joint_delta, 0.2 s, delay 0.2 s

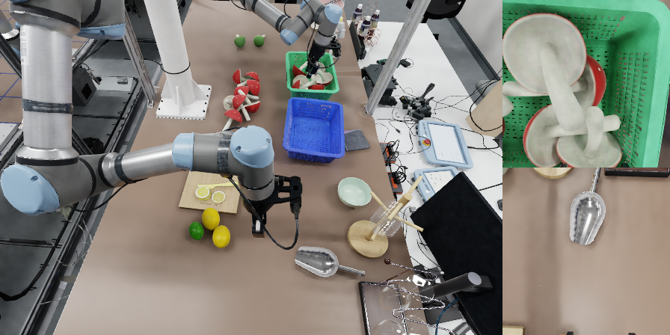R joints 101 -96 110 -107 131 -8, 434 -835 332, 10 -6 -99, -1 -100 5, 52. L joints -49 -155 -56 -87 -130 -51, 647 82 157, -17 -1 -98, 7 -100 0, 51. Camera 420 -1130 1011, -3 57 -82, 100 6 1

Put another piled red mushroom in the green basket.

R500500500500500500499 L497502481519499502501
